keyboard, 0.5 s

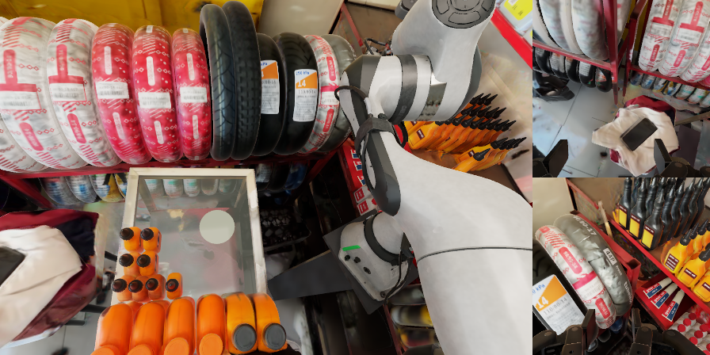R 390 355 534, 36 72 59, 87 -3 -49, 42. L -615 307 1, -20 89 42, 88 -3 48, 90. Camera 876, 20 86 48, 97 -23 0

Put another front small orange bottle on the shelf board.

R> a60 r5 w7 q17 x1
